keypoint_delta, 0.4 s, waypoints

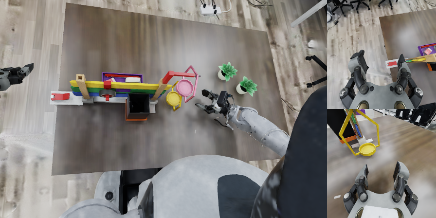R 401 811 288, -86 26 45, 47 1 89, 76. L -299 606 276, 11 56 82, 99 0 -13, 86. Camera 875, 25 94 25, 97 -26 0

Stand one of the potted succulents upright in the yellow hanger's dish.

R546508512522500598612500559 L500500500496500501505500499
